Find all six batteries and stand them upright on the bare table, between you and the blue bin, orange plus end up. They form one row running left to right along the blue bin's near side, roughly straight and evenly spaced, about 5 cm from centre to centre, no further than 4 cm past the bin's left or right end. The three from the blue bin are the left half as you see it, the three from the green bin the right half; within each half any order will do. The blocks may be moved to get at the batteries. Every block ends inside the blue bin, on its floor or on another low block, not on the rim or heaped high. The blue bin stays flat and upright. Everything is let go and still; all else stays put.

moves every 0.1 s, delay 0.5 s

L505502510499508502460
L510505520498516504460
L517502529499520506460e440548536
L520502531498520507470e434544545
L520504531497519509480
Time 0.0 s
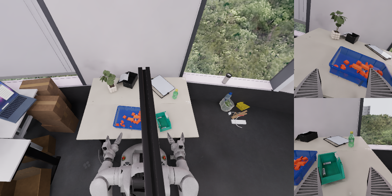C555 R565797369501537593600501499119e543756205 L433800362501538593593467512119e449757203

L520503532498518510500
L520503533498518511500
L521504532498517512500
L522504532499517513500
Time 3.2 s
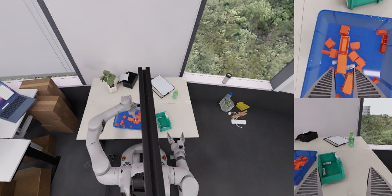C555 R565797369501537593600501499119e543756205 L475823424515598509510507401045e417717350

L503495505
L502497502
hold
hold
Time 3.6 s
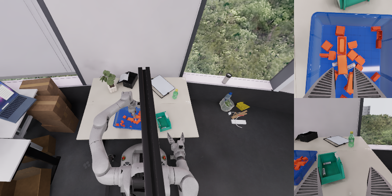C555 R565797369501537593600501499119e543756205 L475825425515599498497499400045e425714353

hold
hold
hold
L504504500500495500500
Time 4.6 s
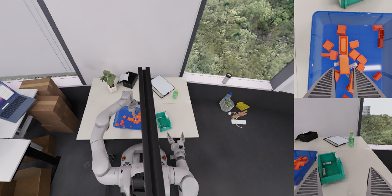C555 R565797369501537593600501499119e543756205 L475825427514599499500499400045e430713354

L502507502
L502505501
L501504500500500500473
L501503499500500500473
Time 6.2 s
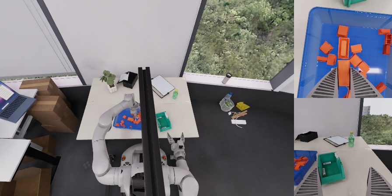C555 R565797369501537593600501499119e543756205 L479831426515599499505499400028e433715354

L508499487
L515498474
L510498479
L510497480
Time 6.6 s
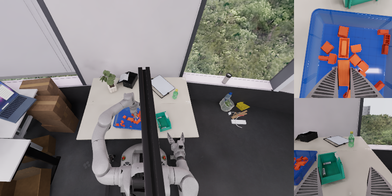C555 R565797369501537593600501499119e543756205 L478830426515599500505499400028e433712354

L515498474
L511498479
L510502479
L513504477
L511505477
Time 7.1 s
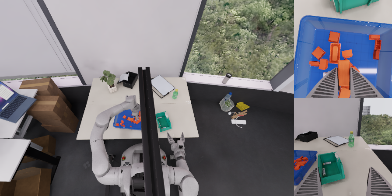C555 R565797369501537593600501499119e543756205 L483830418515599500504499400028e429711354

L505511487
L502515494
L501516495
L501513496
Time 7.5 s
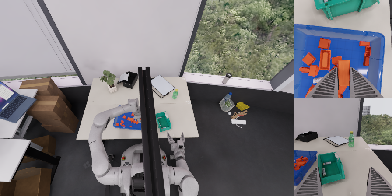C555 R565797369501537593600501499119e543756205 L489829410515599500505500400028e426711353

L501510498
L501508499
L501506499
L501506500
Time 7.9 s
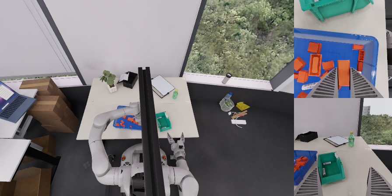C555 R565797369501537593600501499119e543756205 L491834405515599500505499400028e426713353

L501507501
L500507501
L500506501
L500504501500501500515
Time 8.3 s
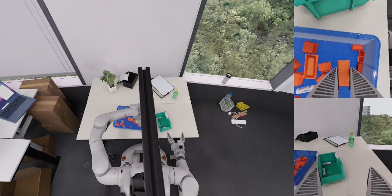C555 R565797369501537593600501499119e543756205 L492837404515599500505499400028e426715353

L499503501500501500515
L499502501500500500512
L498501501
L498500501
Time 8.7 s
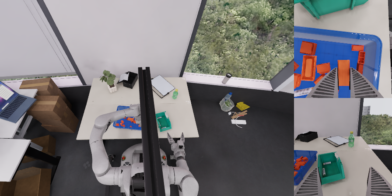C555 R565797369501537593600501499119e543756205 L492839404515599499505499400028e426717353

hold
hold
hold
hold
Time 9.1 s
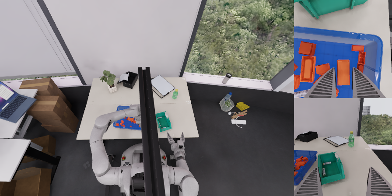C555 R565797369501537593600501499119e543756205 L492840403515599499505498400041e427717353

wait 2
L501484500
L501468500
L493459507501503501500
L485459510500505503500
L476472517501507504500
L471483522502508504500
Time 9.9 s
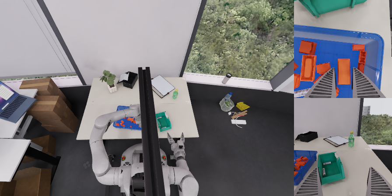C555 R565797369501537593600501499119e543756205 L492840403515599499505498400042e426716353

L475491517501506503500
L475495516501505502500
L473498516501506503500
L474499515501506503500
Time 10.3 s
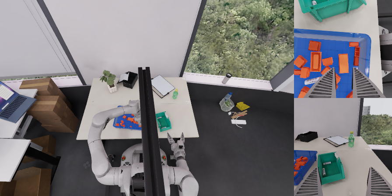C555 R565797369501537593600501499119e543756205 L488826405512599497499497400042e425708353

L487498510501503502500
L489498508501502501500e505490499
L487499508501503502500e505489499
L490495510501503501500
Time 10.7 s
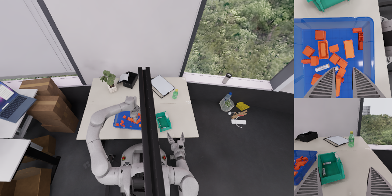C555 R565797369501537593600501499119e543756205 L477824411507600497490498401042e424704352

L493497507501503501500
L492499506
L493499505500502501500
L492499505e507492500
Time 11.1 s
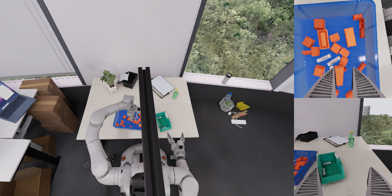C555 R565797369501537593600501499119e543756205 L469824414504600498485498401042e424702352

L494499504e507491500
L499495507501502500500
L498497505
L498499502
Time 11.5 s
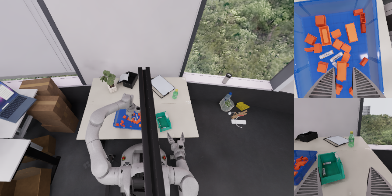C555 R565797369501537593600501499119e543756205 L467823416502600498481499402042e425701351

L499499502
hold
hold
hold
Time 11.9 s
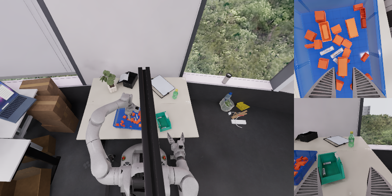C555 R565797369501537593600501499119e543756205 L464824417501600498479498402042e427699351

hold
L500509501
L500519501
L499526501
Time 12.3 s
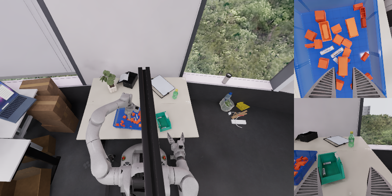C555 R565797369501537593600501499119e543756205 L464823418501600498479498402042e427700352

L500526500
L500522500
L500518499
L500513499
L501509500e506501501
L501505501501501500476e506498501
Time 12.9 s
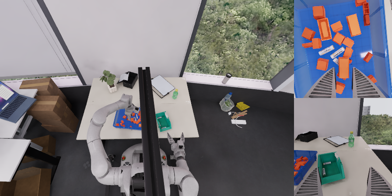C555 R565797369501537593600501499119e543756205 L463830419501600498479499402042e428703352

L503500501501501500476
L503499500500500499490
L503500498499500499490
L503500498500500499490
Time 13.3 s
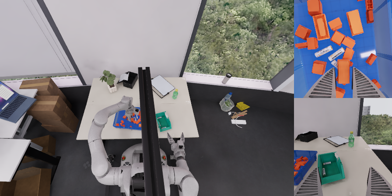C555 R565797369501537593600501499119e543756205 L463836418501600498479498402042e429707353

L503485499
L501471499
L499478501
L500491501
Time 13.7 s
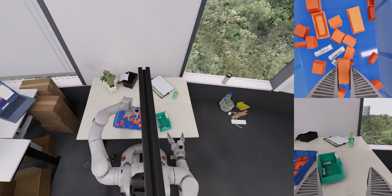C555 R565797369501537593600501499119e543756205 L463837419500600499478499402029e430706353

hold
hold
hold
hold
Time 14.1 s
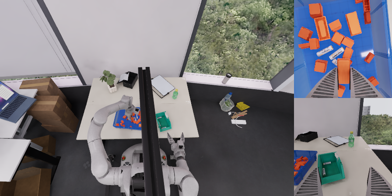C555 R565797369501537593600501499119e543756205 L463831419501600499478499403029e429703353

L492500488
L483500476
L480499475
L487507485
L493514494
L495517496
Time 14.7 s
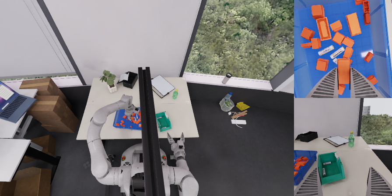C555 R565797369501537593600501499119e543756205 L463830419501600499478499402029e429701352

L496516495
L496513496
L496511498
L496510499
